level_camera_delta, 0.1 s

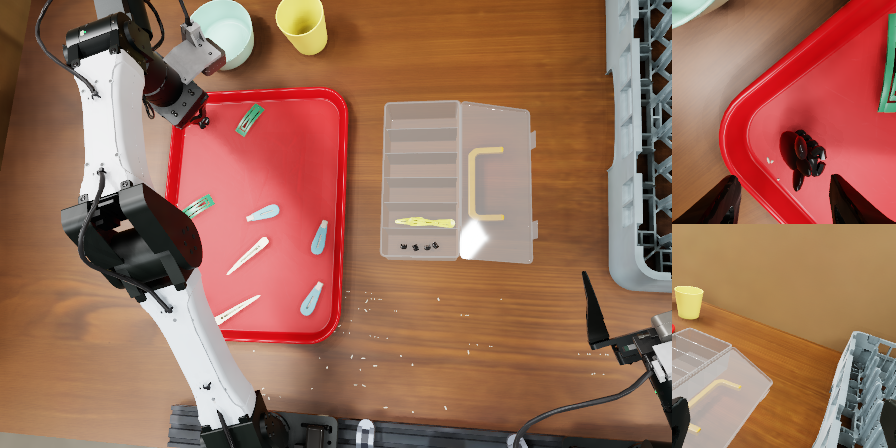R 201 663 77, -29 2 96, 93 -22 29, 94. L -389 799 366, -4 99 11, 76 10 -64, 45. Camera 869, -18 96 20, 98 18 0

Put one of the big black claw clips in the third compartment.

R500500500500500500500 L502514496497500498501
